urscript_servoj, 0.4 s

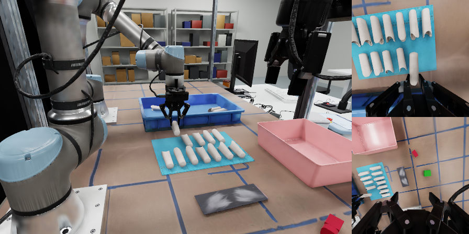R joints 65 -89 86 -83 -91 -13, 496 -461 350, -7 1 -100, -21 -98 0, 87. L joints -118 -104 -114 -52 91 -293, 391 17 84, 0 0 -100, -100 9 0, 28. Camera 213 -791 448, 20 90 -37, 98 -22 1
servoj([1.1366, -1.5530, 1.4958, -1.4562, -1.5835, -0.2275]) # right
rq_move(1) # right
servoj([-2.0610, -1.8096, -1.9882, -0.9031, 1.5800, -5.1079]) # left
rq_move(173) # left

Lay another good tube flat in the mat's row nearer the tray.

servoj([-2.0863, -1.8419, -1.9813, -0.8737, 1.5583, -5.2585]) # left
rq_move(255) # left
